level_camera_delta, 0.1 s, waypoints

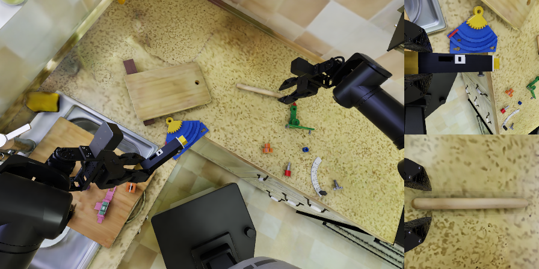R 451 776 340, -25 97 7, 19 -2 98, 44. L -73 648 26, 63 77 8, 55 -38 -74, 32. Camera 799, 14 97 19, 99 -14 0

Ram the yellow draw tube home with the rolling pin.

R498503500500500500499 L500500500500501500468
